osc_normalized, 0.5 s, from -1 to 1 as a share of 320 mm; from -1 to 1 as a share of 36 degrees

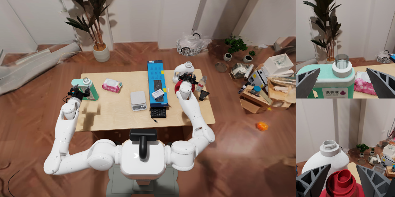R 660 -361 275, 89 -36 -29, -38 -92 -1, 49. L 522 449 298, 97 -6 -24, -6 -100 0, 77. Camera -179 -6 1351, 50 -2 -87, 0 -100 2

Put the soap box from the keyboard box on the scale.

[-0.001, 0.000, 0.014, 0.001, -0.016, 0.004, -0.89, 0.000, 0.000, 0.000, 0.000, 0.000, 0.000, -0.87]
